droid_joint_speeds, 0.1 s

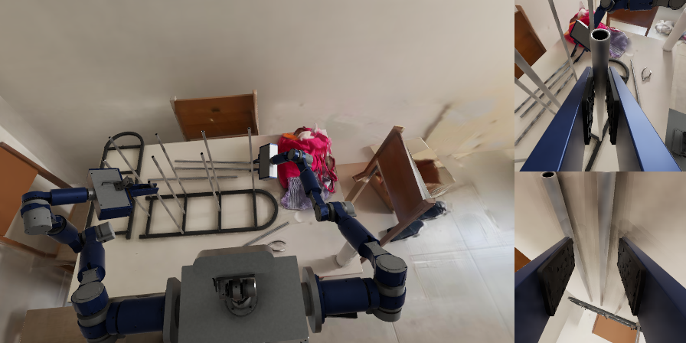R joints -37 98 94 -26 28 56 82, 673 -57 28, 37 53 -76, -92 12 -37, 35. L joints -143 -66 83 -131 -93 117 -9, 368 272 412, 34 -75 -57, -91 -41 0, 9. Camera -122 -44 1228, 54 -2 -84, -8 -100 -3

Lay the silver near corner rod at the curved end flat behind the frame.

[0.00, 0.00, -0.05, -0.19, 0.00, 0.13, 0.13, 0.15, 0.00, 0.00, 0.00, 0.00, 0.00, 0.00, 0.00, 1.00]
